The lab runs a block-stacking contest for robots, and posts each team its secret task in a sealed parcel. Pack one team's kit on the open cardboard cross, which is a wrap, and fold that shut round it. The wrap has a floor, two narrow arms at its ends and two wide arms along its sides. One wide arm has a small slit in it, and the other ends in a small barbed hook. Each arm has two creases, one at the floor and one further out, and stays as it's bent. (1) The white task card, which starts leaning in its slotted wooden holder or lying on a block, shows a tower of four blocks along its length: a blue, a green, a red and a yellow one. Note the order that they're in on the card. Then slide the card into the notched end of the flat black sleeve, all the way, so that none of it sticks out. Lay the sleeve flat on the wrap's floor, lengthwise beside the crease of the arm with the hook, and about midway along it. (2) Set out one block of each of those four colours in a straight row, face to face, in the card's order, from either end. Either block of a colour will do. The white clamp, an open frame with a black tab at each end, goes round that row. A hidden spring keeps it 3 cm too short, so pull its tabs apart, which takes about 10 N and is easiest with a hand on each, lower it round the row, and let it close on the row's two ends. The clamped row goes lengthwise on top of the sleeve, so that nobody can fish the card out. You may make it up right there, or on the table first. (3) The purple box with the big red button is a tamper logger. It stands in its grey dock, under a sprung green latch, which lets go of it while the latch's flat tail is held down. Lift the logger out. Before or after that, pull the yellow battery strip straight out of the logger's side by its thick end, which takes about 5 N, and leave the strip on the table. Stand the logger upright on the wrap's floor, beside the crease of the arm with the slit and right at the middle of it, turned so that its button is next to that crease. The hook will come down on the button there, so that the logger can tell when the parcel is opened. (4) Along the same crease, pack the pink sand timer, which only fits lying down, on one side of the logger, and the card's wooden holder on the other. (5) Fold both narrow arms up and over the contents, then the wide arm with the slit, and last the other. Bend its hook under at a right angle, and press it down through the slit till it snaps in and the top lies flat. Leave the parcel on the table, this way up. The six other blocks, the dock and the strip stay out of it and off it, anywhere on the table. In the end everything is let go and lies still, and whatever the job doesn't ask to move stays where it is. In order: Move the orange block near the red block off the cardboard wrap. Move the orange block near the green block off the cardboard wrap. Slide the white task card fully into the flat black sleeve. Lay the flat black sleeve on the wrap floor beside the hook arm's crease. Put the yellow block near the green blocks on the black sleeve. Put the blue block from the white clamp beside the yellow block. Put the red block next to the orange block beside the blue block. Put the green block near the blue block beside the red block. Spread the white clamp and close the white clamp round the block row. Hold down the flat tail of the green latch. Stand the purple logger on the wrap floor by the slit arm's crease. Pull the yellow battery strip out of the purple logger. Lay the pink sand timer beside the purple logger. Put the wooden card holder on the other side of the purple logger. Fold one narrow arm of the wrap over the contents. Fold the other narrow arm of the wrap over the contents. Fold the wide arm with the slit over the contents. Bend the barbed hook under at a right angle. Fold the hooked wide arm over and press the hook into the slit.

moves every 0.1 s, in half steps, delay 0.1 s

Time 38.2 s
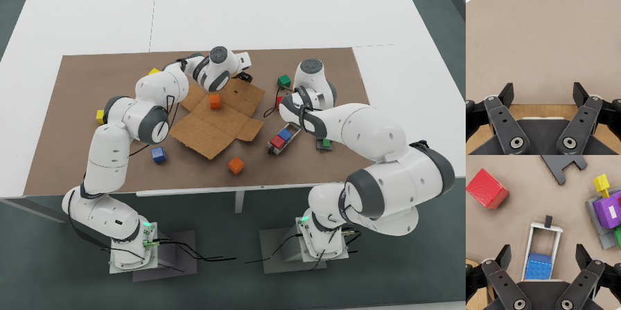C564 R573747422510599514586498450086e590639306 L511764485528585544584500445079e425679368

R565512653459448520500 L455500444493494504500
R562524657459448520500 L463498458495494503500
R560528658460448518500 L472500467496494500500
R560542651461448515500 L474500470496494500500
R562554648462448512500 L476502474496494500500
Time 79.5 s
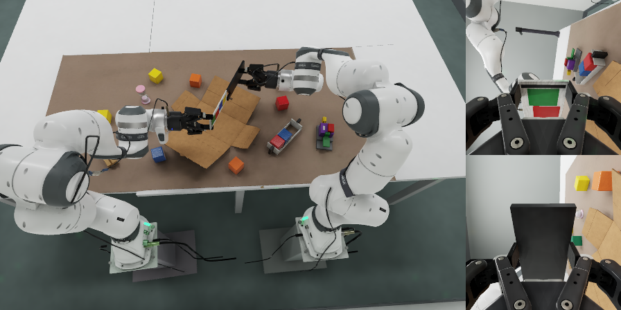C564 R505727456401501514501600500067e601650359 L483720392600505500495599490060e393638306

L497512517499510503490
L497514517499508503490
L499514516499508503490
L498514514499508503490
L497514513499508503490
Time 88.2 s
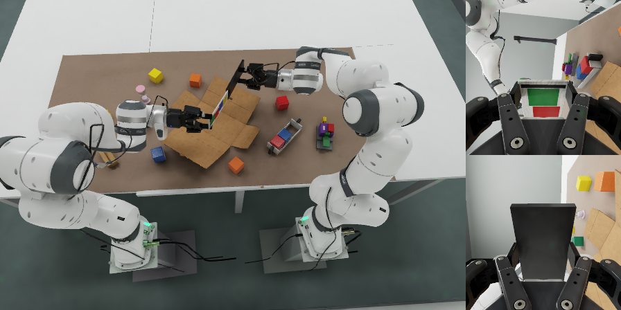C564 R505726456401500514500600500067e602651360 L482722394600506493494599492060e394638312

R504506498 L495494494496496500490
R505506497 L495494494
R505506497 L495494494
R504506498 L495494494
R504504498 L495494494
R504504500 L496492496
R504502500 L496492496
R504500503 L496492497
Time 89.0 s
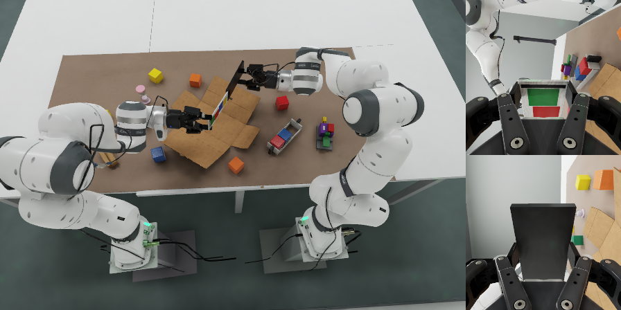C564 R505727456401500514500600500067e602651360 L481723393600506493493599490060e394638311

R504498503 L496492497
R504498504 L499492498
R508500507 L502490495
R509500509 L502492495
R509502509 L503494496
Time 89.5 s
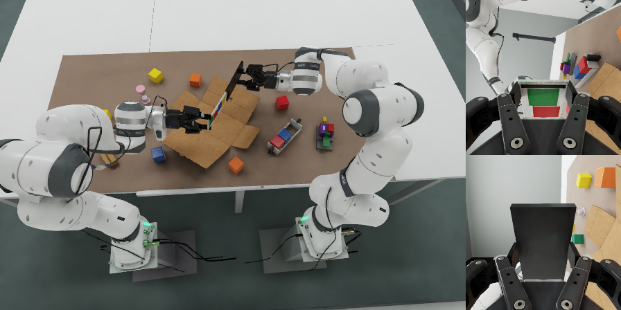C564 R504726455401500513500600500067e601651360 L481722393600507495493599489060e393638310

R509504509 L503496496
R509504509 L503496496
R508504507 L503498496
R503502505 L503500496
L502502495
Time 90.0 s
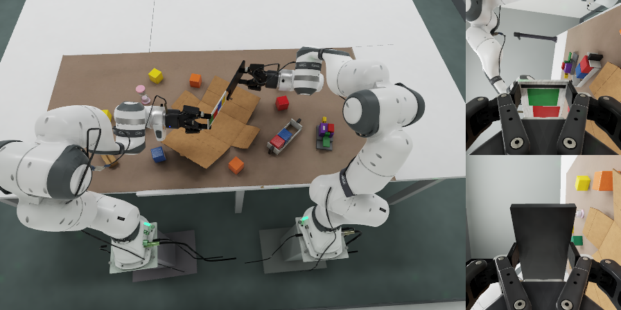C564 R506726456401501514501600500067e602651360 L481721393600506495494599489060e393638309

R495500498 L502502495
R493500499 L503502496
R493500499 L503500496
R493500499
R495500498
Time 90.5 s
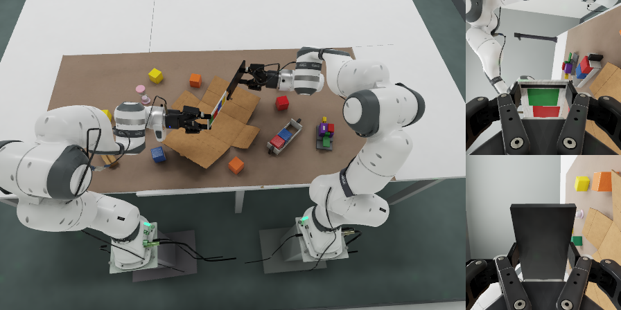C564 R506726456401501514501600500067e602651360 L481721393600506495494599490060e393638309

R496500500
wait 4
L497502495
L496500491
L493500486
L491498482
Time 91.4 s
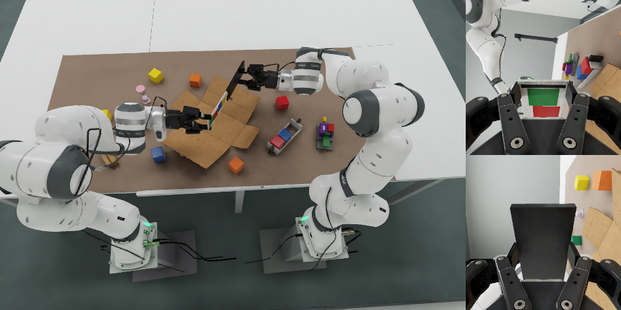C564 R505727456401501514501600500067e601651360 L481721392600505495494599489060e393638309

L490496485
L491494487
L491492491
L492492493
L492496493
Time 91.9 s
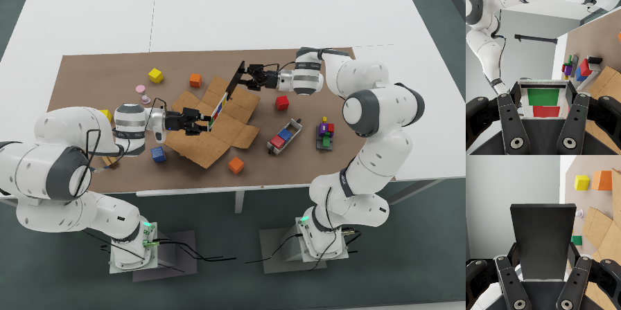C564 R505727456401501514501600500067e601651360 L481722391600505494494599489060e393638308

L492500493
L492502493
L493504495
L494502496
L493502499
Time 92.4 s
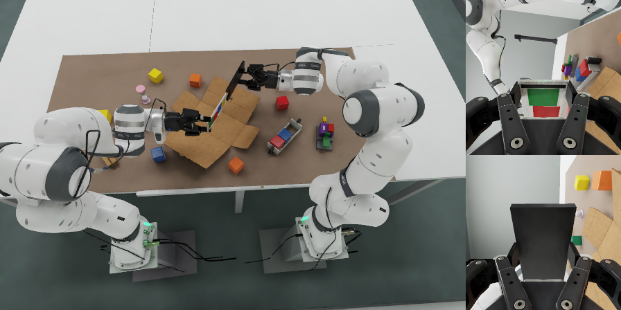C564 R505727456401501514501600500067e601651360 L480722390600505495494599489060e393638308

L495500498
L495500498
L495500498
L495500498
L495500498
L496500497
L496500497
L496500497
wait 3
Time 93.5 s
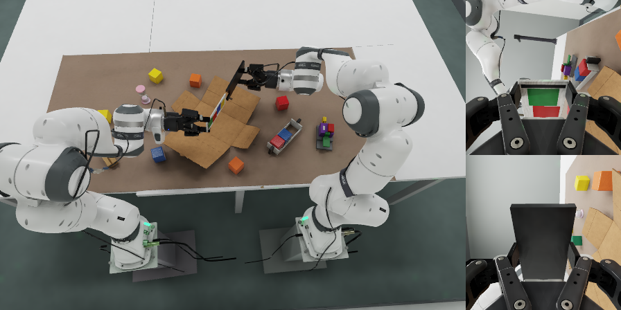C564 R505726456401501514501600500067e601651360 L480722390600506494494599490060e393638307

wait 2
L499500503
L501500506
L502500508
L501500511
L502500513
L501500515
L503500519
L504500521
L504500522
L505500524
L506500526
L506502526
L506502526
L507504523
